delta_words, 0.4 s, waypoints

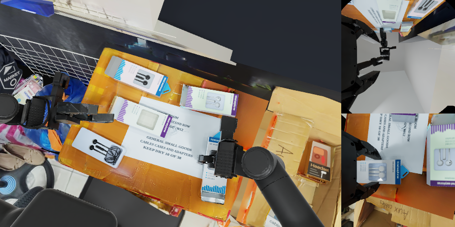R 160 995 40, 0 100 0, 98 0 -17, 80. L -171 796 170, 97 -24 -7, -24 -97 2, 99. Camera 1001, 0 98 21, 100 0 0

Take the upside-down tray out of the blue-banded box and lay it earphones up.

R left 1 up 37 away 2 tipaway 0 close 14 L right 0 open 1
